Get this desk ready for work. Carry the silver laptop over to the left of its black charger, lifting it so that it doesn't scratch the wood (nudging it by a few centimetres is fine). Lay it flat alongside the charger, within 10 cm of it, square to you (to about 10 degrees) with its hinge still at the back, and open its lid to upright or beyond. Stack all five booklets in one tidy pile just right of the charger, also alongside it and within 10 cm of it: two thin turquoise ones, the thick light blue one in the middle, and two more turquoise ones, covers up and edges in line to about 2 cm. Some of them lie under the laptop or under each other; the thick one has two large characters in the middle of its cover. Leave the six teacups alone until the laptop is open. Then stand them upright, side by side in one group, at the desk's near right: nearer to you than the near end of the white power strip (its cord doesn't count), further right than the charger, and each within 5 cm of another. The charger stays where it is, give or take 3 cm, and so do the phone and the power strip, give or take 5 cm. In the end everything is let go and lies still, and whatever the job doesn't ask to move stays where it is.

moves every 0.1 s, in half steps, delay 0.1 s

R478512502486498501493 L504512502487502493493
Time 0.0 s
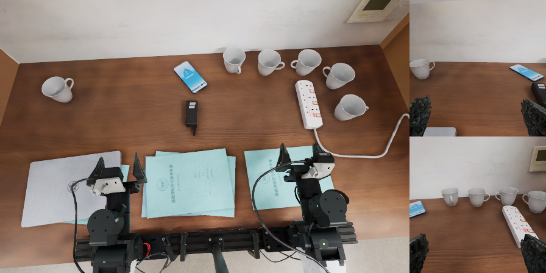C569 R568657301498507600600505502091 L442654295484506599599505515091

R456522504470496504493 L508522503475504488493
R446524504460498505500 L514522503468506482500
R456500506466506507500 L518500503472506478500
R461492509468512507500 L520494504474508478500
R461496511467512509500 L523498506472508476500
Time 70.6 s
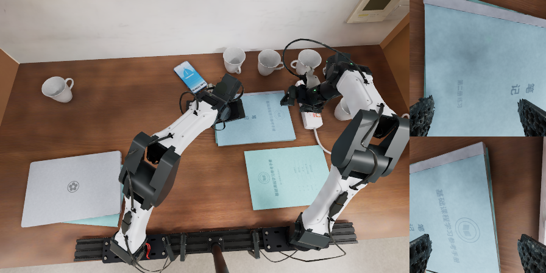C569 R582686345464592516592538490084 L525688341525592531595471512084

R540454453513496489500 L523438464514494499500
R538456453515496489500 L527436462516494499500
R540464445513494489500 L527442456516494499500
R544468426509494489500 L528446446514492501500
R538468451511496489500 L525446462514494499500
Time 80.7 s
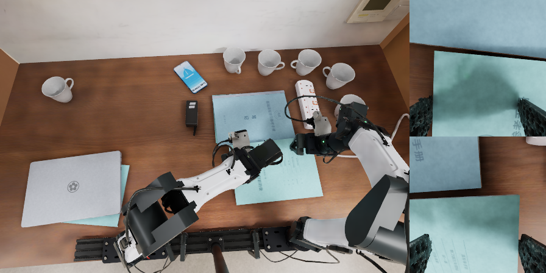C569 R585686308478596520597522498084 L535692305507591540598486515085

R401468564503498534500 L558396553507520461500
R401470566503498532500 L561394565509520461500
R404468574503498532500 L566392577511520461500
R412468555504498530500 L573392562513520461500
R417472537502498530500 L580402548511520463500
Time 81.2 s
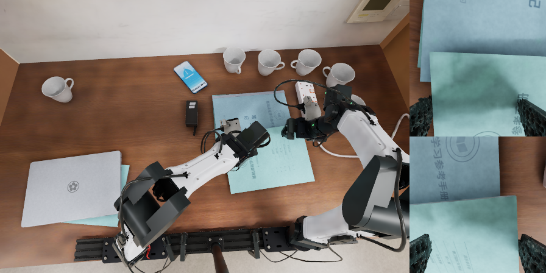C569 R578685322477595520597524498085 L529690317509592539598484515085

R413472545502496530500 L580416548509522465500
R405470572502494530500 L580416570507522465500
R403470562503494532500 L577418562507522465500
R401472562503494532500 L580420566507524465500
R399472568503494532500 L582422568507524465500
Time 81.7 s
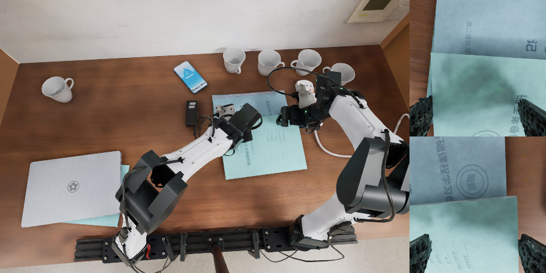C569 R576686333478595520597523496085 L526689328509592539598484514085

R402472558503492532500 L587424555507524463500
R397472561503490532500 L587426557507524463500
R397472565503490532500 L591426561507526465500
R396470559505490532500 L591426553509526465500
R394472551503490534500 L590428549509526465500
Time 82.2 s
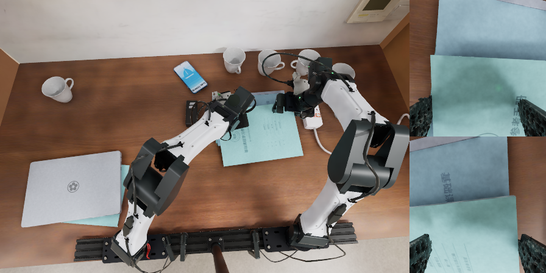C569 R574687346478596520597523496085 L524690341510592539598483514085

R393470547503490534500 L594428543509526465500
R392470549503488534500 L594428545509524465500
R391468539503488532500 L593428535507524465500
R390468533503488532500 L594426526507524465500
R392466527503488532500 L596426520507526465500
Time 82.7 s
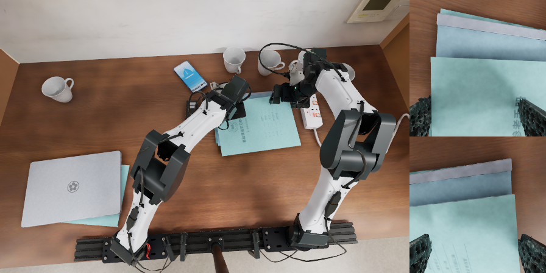C569 R573688354479596520597523495085 L523691350510591539598483514085

R391466523503488534500 L598424516507526465500
R391468521503488534500 L597426512507526465500
R389468521503486534500 L597426510507524465500
R389468519503486532500 L597426510507524465500
R387468519503486532500 L599426508507524465500
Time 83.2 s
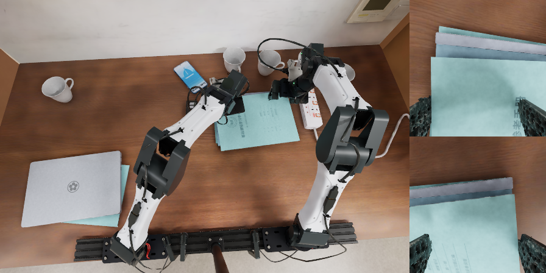C569 R573688359478596520597523495085 L523691354511591539598483513085

R389466513503486534500 L599426504507524465500
R390466507503486534500 L600424498507524465500
R390466503503486534500 L600424494507526465500
R392464503503488534500 L600424494507524465500
R392464503503488534500 L600424494507524465500
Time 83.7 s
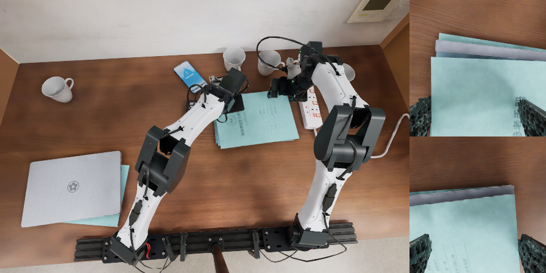C569 R572688360479596520597523495085 L523692355511591539598483513085

R392464503503486534500 L600424494507524465500
R392464503503486534500 L600424494507524465500
R390464503503486534500 L600424494507524465500
R390466501503486534500 L600424492507524465500
R392466501503486534500 L600424492507524465500
R390476503503488534500 L600434498507528465500
R388484505503490534500 L598442500505528465500
R388488503501492534500 L598446502505530465500
R388494499499490534500 L598448500507528465500
R387498493497490532500 L598452498505528465500
R387500491497488532500 L598458496505528467500
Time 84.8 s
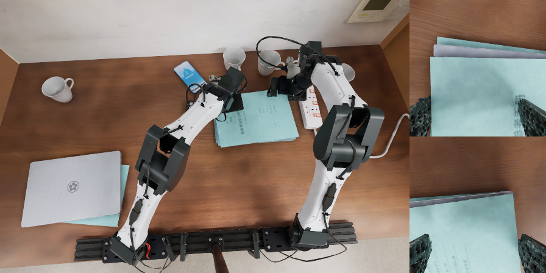C569 R572689362479595522597523493085 L523692356512591539598482511085

R387502489497488532500 L598464492503526468500
R387502487497486534500 L598468492503526468500
R387498487497486534500 L598470490503526468500
R387494487495486535500 L598472490501526468500
R387492487495486535500 L597472488501526468500
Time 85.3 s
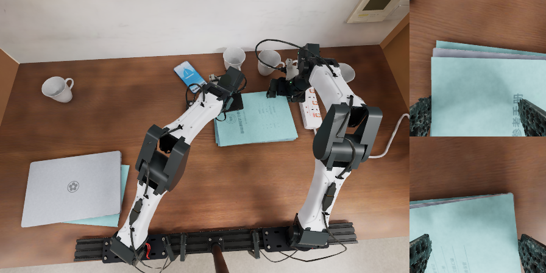C569 R572692362480595522597522493085 L523692357512591540598482511085

R387492487495486535500 L597470486501526468500
R387492487495486535500 L597472486501526468500
R387492487495486535500 L597472486501526468500
R387492487495486535500 L597472486501526468500
R387492487495486535500 L597472484501526468500
R387492487495486535500 L597472484499526468500
R385492487495486535500 L597472484499526468500
R385492487495486535500 L597472484499526468500
R407492489496488528500 L577476490502522474500
R427494492496490522500 L556480497502518480500
R445494492497494518500 L536486503503514484500
R463496495497496512500 L519488509503510488500
R484496495496498506500 L499492514504506494500
R502498498498502500500 L482496520504502498500
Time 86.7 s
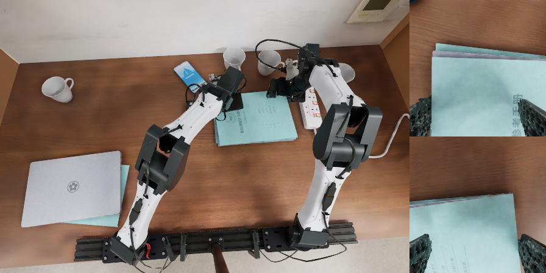C569 R572692362480595522597522493085 L523692357513591541598482510085

R510484501 L477482516
R520470500 L469468515
R502440494500500504500 L450436504504502496500
R484410495506498505500 L435406491506502496500
R459412487510498505500 L428394482511500491500
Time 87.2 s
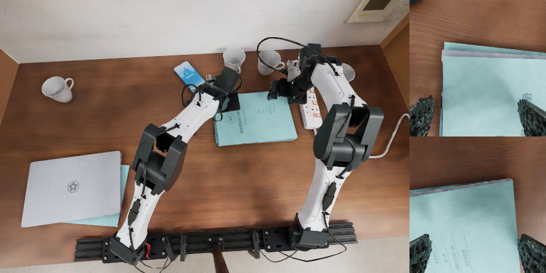C569 R572690357477596514597524490084 L516694356512592537598483511084

R443412487517498507500 L434384475519500488500
R426416476517498507500 L435394471521502486500
R438430481515500507500 L450420480515502491500
R440444475511502507500 L446436478513502491500
R439448471511502507500 L442440475515502491500
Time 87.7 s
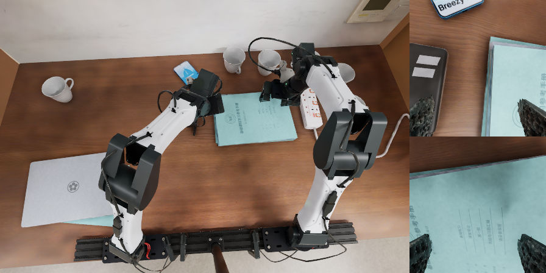C569 R561684352473595516596529495084 L504684349514589543597479512084

R433446463511504507500 L429436466515500489500
R444442476511502507500 L448428480515502491500
R444444476511504507500 L448430482517502491500
R442450475511504507500 L444440478517504491500
R435452465509504509500 L429446470515502491500
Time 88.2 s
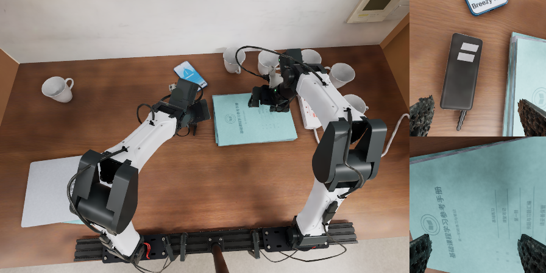C569 R549682345469594516594532495084 L491681341517587546596475514084

R444452476511502507500 L444446482515502491500
R446452478511504507500 L448446482515504491500
R444456476511504507500 L444450478515504491500
R435458469509504509500 L430454474515504493500
R448458478509504507500 L447452484515504493500
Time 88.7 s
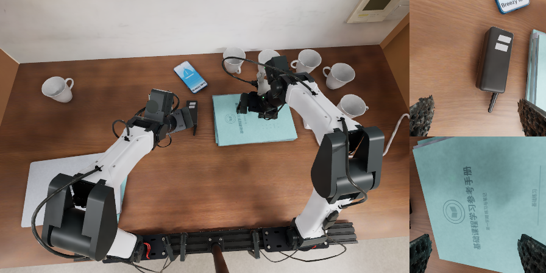C569 R537680338464592516593536498084 L476680334518586549594471516084

R450460480509504509500 L449456486517506493500
R448462478509504509500 L442460483517506493500
R437462471509504509500 L428464476516506495500
R450460478509504507500 L449460486516506495500
R450462480509504507500 L451460486518508495500
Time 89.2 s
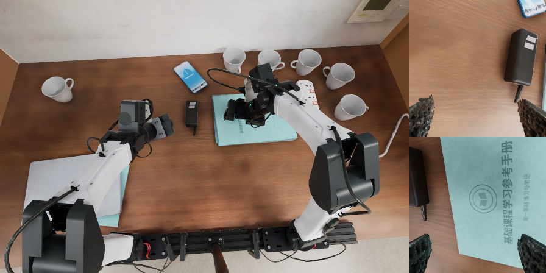C569 R526680332460591516592540499084 L462680329519584551593468518084

R448464480509504509500 L444462482518508495500
R440464473509504509500 L430464476518506495500
R452464478507504507500 L451462486518508497500
R452462480507504509500 L453464486518510497500
R448462480509506509500 L444466482518510497500
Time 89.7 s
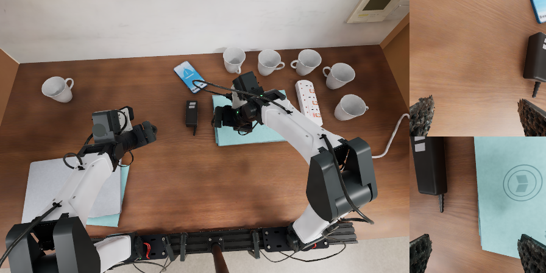C569 R516680328457589515590543500084 L450680323521581554591464518084

R438464473509504509500 L430466478520508494500
R452462478509504509500 L451464484518508497500
R454464480507506509500 L454466482518510497500
R450464480507506509500 L448468478518510497500
R442464475509506509500 L433470471518508497500
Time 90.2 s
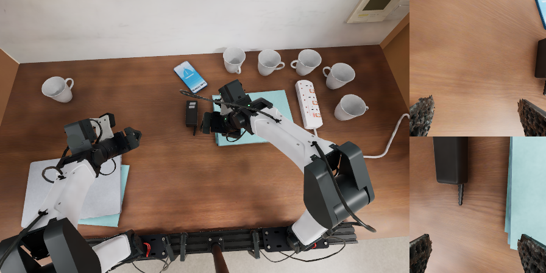C569 R505681322453587515588547501084 L435680318523578558589460520084

R454464480509504507500 L454468482516510499500
R456466481507506507500 L454470482518512501500
R453464484509506509500 L446472480518512499500
R444466476509506509500 L428474478518508499500
R456470479508506505500 L447472490518510501500
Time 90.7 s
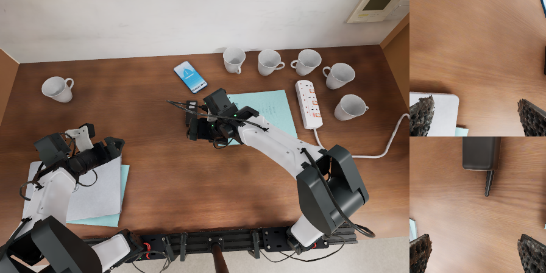C569 R493680316448584514585552503084 L422681310525577559587455521084

R459470483506508505500 L440462499522512504500
R455470486509508507500 L430458498522510504500
R444472480509506509500 L415460491522508504500
R457478483506506505500 L436460499523508506500
R461484483504508504500 L434460499523510508500
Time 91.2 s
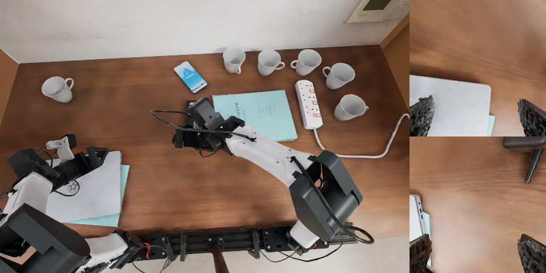C569 R482679310444582514583556506084 L409682305527574562585452520084

R455486484504508506500 L427462494523508506500
R442488479504508506500 L409464487523506506500
R457492485504508504500 L427464494521506508500
R455492490504508504500 L427462496523508510500
R447486492506508505500 L421462492523506508500
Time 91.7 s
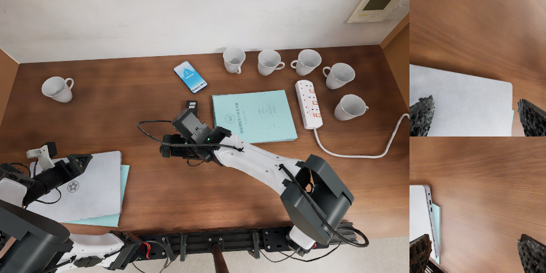C569 R473679304441580514581558506084 L397682301530571564584448519084

R437484487507506507500 L406466483523504506500
R445476494507506507500 L423468490521504510500
R442472497507508509500 L425468490521504512500
R434472497509508511500 L420468484521504510500
R421476490509508511500 L406472477521502508500
